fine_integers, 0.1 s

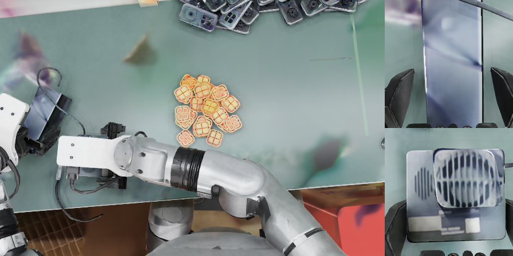R 187 216 31, 3 57 -82, 100 -5 0, 83. L 250 340 37, 57 -25 -78, -41 -91 0, 74. Camera 150 1 849, 11 6 -99, 1 -100 -5
18735,21629,3109,-19318,-18306,-6009,8348,25007,34031,3692,27804,-5899,9700,7441

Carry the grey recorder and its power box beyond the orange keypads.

18678,21595,3012,-19273,-18433,-6024,8394,25108,33860,3649,27776,-5929,9758,7560
